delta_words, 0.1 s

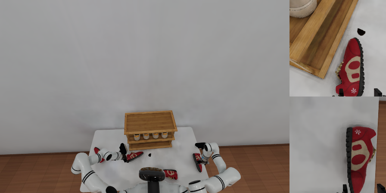R 509 1260 360, 8 99 -8, 99 -7 11, 61. L -172 1252 421, 35 90 25, 45 7 -89, 61. Camera 1366, 0 72 70, 100 1 0

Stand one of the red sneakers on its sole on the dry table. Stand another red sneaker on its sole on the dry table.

R left 1 down 7 near 1 tipaway 0 open 1 L right 18 down 2 away 8 tipaway 0 open 1
